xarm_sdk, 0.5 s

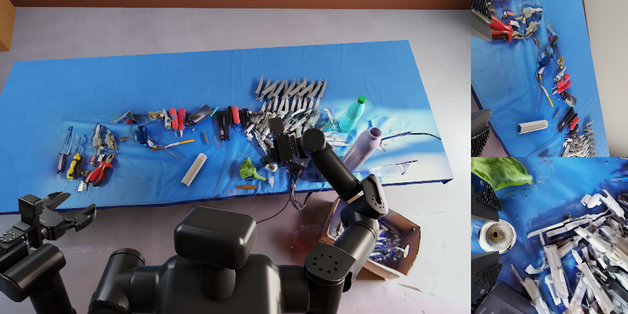R 493 -185 48, 26 4 -97, 17 -98 0, 39. L 271 438 253, 76 -31 -57, -38 -93 0, 82. Camera -39 -32 1178, 44 0 -90, 0 -100 0
right.set_servo_cartesian([492.9, -185.2, 48.0, 179.9, -15.2, 10.0])
right.set_gripper_position(398)
left.set_servo_cartesian([271.3, 438.5, 253.4, -179.9, -55.3, -22.3])
left.set_gripper_position(850)

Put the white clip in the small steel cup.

right.set_servo_cartesian([557.2, -137.9, 55.2, 180.1, -13.9, -11.7])
right.set_gripper_position(340)
left.set_gripper_position(844)
